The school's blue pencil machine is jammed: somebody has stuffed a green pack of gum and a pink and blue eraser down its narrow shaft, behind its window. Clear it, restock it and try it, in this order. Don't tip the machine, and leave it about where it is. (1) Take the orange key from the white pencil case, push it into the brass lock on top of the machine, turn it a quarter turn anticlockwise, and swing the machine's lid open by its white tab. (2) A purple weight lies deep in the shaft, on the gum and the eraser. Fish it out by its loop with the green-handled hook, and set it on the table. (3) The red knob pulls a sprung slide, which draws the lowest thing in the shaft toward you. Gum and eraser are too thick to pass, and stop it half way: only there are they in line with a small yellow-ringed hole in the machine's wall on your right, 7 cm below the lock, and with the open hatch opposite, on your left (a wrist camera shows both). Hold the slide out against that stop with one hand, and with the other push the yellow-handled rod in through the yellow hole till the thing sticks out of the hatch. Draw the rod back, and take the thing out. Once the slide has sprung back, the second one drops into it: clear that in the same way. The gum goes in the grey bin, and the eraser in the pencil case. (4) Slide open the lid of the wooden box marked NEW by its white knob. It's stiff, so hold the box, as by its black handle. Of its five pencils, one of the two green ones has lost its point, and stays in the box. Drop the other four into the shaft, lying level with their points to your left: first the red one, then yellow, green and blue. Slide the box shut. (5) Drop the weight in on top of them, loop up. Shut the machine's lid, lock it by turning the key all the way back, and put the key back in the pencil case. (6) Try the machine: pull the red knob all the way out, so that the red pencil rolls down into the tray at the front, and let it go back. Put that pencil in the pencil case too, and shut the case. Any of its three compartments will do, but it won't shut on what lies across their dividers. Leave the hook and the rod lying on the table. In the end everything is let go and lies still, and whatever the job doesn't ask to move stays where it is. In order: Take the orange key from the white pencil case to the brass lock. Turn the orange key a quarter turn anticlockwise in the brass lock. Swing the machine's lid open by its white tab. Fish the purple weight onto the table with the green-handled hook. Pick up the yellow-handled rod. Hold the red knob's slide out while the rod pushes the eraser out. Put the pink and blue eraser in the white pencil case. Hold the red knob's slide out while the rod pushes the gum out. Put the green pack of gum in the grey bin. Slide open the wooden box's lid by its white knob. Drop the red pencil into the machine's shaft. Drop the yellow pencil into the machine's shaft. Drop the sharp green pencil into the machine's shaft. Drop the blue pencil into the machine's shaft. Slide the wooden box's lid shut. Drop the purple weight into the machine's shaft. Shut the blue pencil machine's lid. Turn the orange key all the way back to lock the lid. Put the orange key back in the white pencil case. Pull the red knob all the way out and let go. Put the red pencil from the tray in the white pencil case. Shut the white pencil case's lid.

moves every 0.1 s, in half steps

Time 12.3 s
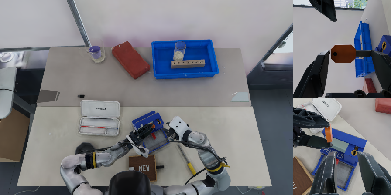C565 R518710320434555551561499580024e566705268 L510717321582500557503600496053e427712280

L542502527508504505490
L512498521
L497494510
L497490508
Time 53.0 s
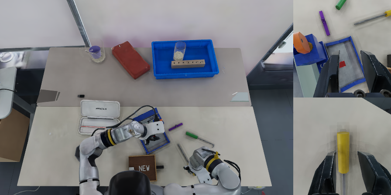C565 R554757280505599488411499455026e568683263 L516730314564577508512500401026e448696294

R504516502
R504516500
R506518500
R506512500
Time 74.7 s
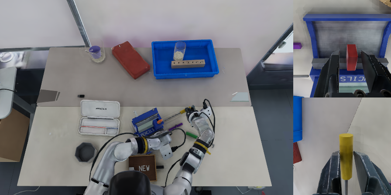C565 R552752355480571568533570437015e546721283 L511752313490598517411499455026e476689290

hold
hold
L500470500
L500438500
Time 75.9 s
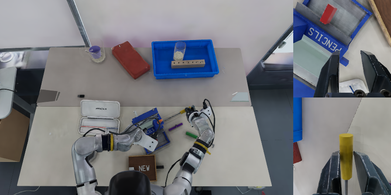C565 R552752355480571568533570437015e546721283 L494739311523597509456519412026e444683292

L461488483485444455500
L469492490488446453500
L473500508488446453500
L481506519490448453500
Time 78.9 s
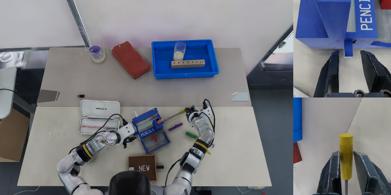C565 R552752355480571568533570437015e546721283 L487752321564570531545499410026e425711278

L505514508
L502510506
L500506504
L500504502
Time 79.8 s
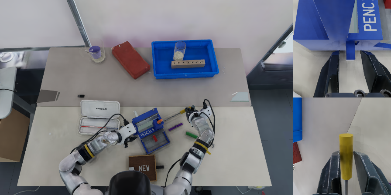C565 R552752355480571568533570437015e546721283 L488754322563571531545500411026e426712279

hold
hold
hold
L500498500500500498475
L500498500500500498475
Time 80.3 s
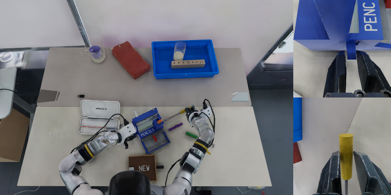C565 R552752355480571568533570437015e546721283 L487754322563571532545500411012e426712279

L500500500500500500487
L502500498498500500492
L500500498498500500492
L500500498498500500492
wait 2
L487500491
L473500482
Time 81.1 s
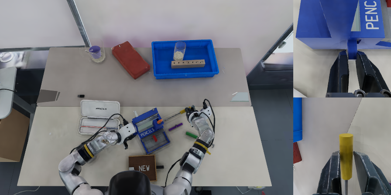C565 R552752355480571568533570437015e546721283 L486754321563571532545500411010e425711278

L456500475
L454498470
L444498468
L444498468
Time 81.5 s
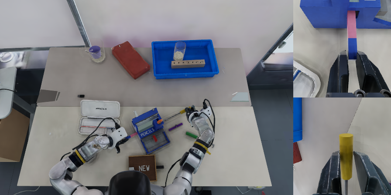C565 R552752355480571568533570437015e546721283 L477754316563571532546499411010e418709271

L441496485504508504492
L433490511507514511491
L431488541509520519491
L430492555508522523491
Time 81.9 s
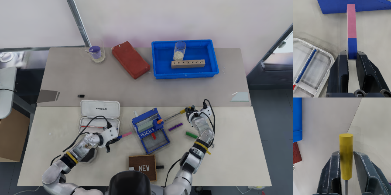C565 R552752355480571568533570437015e546721283 L466751318562574527537504407010e415704269

L440498552506518523491
L438502549506518523491
L438500549506518523491
L440500552506518523491
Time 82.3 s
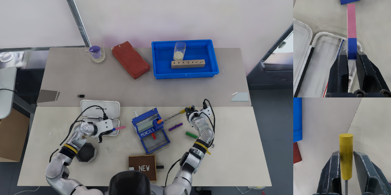C565 R552752355480571568533570437015e546721283 L458750327556580523524510404010e418703274

L455502533505510516491
L462502527503508514491
L466500524503508512491
L466498529505508512491
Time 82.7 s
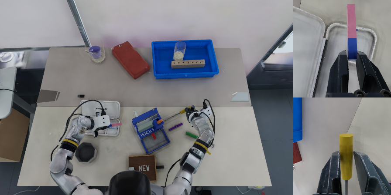C565 R552752355480571568533570437015e546721283 L453750332552583520517513402010e421702278

L468500522505506510491
L473500518503506510491
L477500516503504508491
L477500516503504508491
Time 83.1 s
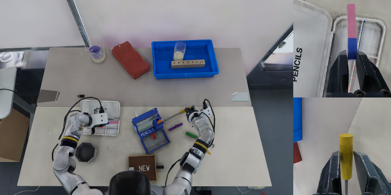C565 R552752355480571568533570437015e546721283 L450749335550585519512515402010e424702281

L479500514503504508491
L479498514503504508491
L483500511502502506491
L485500507
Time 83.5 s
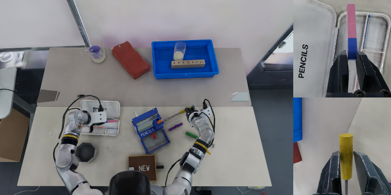C565 R552752355480571568533570437015e546721283 L448749336548586518509515402010e426702283

L490500505
L494500504
L496500504
L494500504
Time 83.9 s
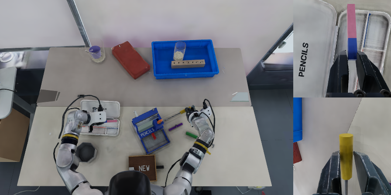C565 R552752355480571568533570437015e546721283 L447749337548586518509515402010e426702283

L494500504
L496500502
hold
hold
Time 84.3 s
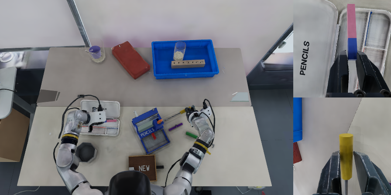C565 R552752355480571568533570437015e546721283 L447749337547586518509516402010e426702283

hold
L498510500
L498520502
L498526502502500502491
L500526500
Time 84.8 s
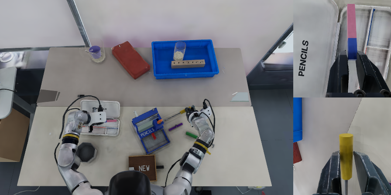C565 R552752355480571568533570437015e546721283 L446752338547586520509517402010e427703283

L500522498
L502520498
L500522496
L500522496
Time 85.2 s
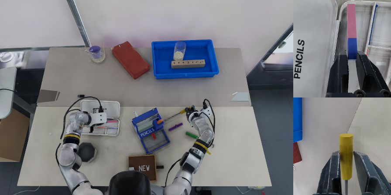C565 R552752355480571568533570437015e546721283 L446754338546586520509518402010e428704284

L500516496
L500510498
L502506496
L502506496
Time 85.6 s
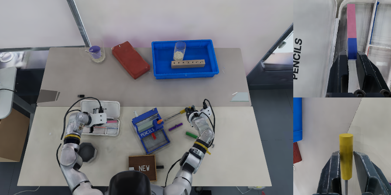C565 R552752355480571568533570437015e546721283 L446755338546586520509518402010e428705284

L502506496
L500506496
L500504498
hold
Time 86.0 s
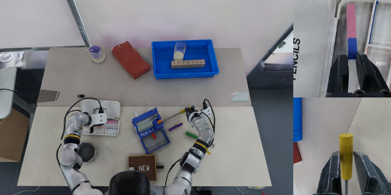C565 R552752355480571568533570437015e546721283 L446756337546587520509517402010e428705284

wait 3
L500500500500500500514
L500500500500500500510
L500500500500500500507
hold
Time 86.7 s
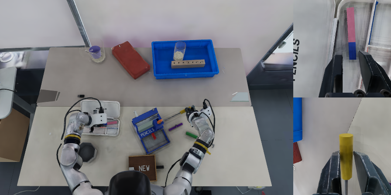C565 R552752355480571568533570437015e546721283 L446756337546587519509517402019e428705284

hold
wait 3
L502468498
L504436498
L535412489496500496500
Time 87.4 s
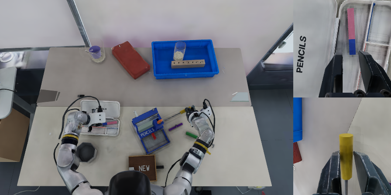C565 R552752355480571568533570437015e546721283 L446750337545587519509517402019e426702283

L570406481495500490500
L597408469493502487500
L603410466493500485500
L597428467493500487500
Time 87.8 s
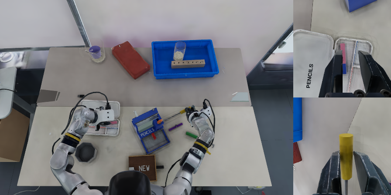C565 R552752355480571568533570437015e546721283 L461735333550585516509513401019e424695282

L584444470493498489500
L576454476495498490500
L556466482497498492500
L556472482497498492500
